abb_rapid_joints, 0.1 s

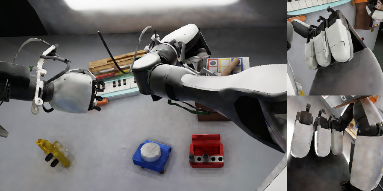R joints -22 -96 88 -83 -56 19, 552 -70 62, 8 23 -97, -100 3 -8, 0, tips 40 86 64, 41 60 70, 22 76 5, 36 77 -8, 48 76 -26. L joints 36 -60 74 -88 33 -133, 485 203 66, 23 20 -95, 9 -98 -18, 0, tips 37 -79 60, 36 -51 62, 23 -70 6, 37 -68 -8, 51 -65 -21. Camera 6 -211 719, 56 29 -77, 20 -96 -22
T_ROB_R: MoveAbsJ [-22.3,-96.0,88.0,-82.6,-56.2,18.8], vmax, fine, tool0;
T_ROB_R: g_MoveTo 0.4;
T_ROB_R: Set_thumb [39.9,85.7,63.8];
T_ROB_R: Set_index [41.3,60.3,69.9];
T_ROB_R: Set_middle [22.4,76.3,5.4];
T_ROB_R: Set_ring [35.6,77.0,-7.9];
T_ROB_R: Set_little [47.9,75.8,-25.9];
T_ROB_L: MoveAbsJ [35.9,-60.1,73.6,-87.9,33.3,-132.5], vmax, fine, tool0;
T_ROB_L: g_MoveTo 0.0;
T_ROB_L: Set_thumb [36.7,-79.0,59.9];
T_ROB_L: Set_index [36.1,-51.3,62.1];
T_ROB_L: Set_middle [23.1,-69.9,5.6];
T_ROB_L: Set_ring [37.4,-68.1,-8.4];
T_ROB_L: Set_little [50.8,-65.4,-21.2];

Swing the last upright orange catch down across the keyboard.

T_ROB_R: MoveAbsJ [-21.6,-103.4,92.3,-82.7,-65.9,19.7], vmax, fine, tool0;
T_ROB_R: g_MoveTo 0.0;
T_ROB_R: Set_thumb [39.9,85.7,63.7];
T_ROB_R: Set_index [41.4,60.2,70.0];
T_ROB_L: Set_thumb [36.9,-79.2,59.8];
T_ROB_L: Set_index [36.1,-50.9,62.3];
